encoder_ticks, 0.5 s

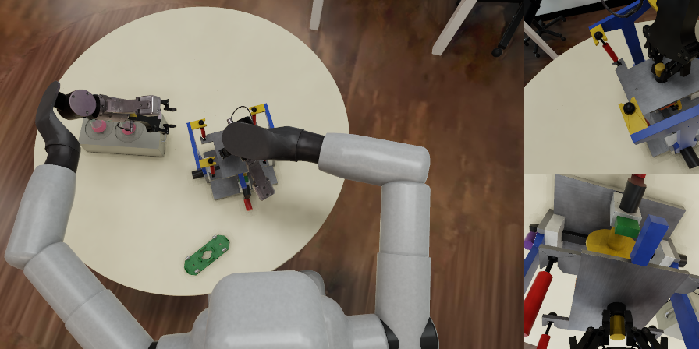R joints 100 11 -105 -80 -25 -39 56, 495 41 177, 32 14 -94, -40 92 0, 15. L joints -95 40 108 -47 -49 -17 -69, 588 202 221, 17 -66 -73, -94 13 -33, 36. Camera 63 -4 1176, 33 -2 -94, -11 -99 -2
3183,2178,858,1142,1763,1609,2690,15,969,2498,3277,1515,1489,1850,1268,36

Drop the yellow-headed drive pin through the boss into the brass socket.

3198,2191,864,1107,1786,1622,2713,30,969,2498,3277,1515,1489,1850,1268,37
